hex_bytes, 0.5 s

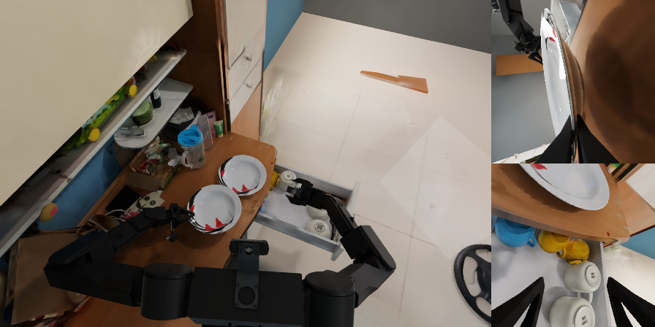R 202 1152 659, -57 54 61, 31 -55 78, 67. L -221 1117 513, 90 36 25, -35 93 -11, 4. Camera 1199, 0 82 57, 100 0 0

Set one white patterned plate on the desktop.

6148B277682165BB8511B8BB9F58228057FE801FFF
